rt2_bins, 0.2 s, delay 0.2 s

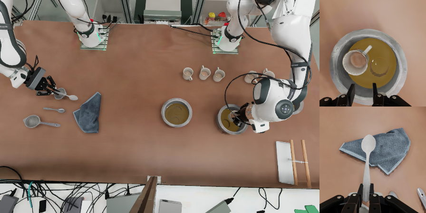R 503 -606 149, 16 50 -85, 96 -27 2, 15. L 624 453 155, -19 -2 -98, 86 -49 -16, 35. Camera 881 24 1037, -32 -1 -95, -3 100 0

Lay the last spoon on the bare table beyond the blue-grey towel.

0 132 83 121 132 127 127 253 128 128 127 128 128 128 156
